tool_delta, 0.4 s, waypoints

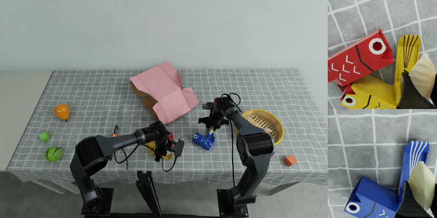R 221 879 479, 0 100 -1, 100 0 -9, 20. L -25 874 356, 0 100 5, -32 5 -95, 22. Camera 939, -2 82 57, 100 2 0

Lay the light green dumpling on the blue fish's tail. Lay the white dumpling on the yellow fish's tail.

R508506523499499503480 L501499521517500500478
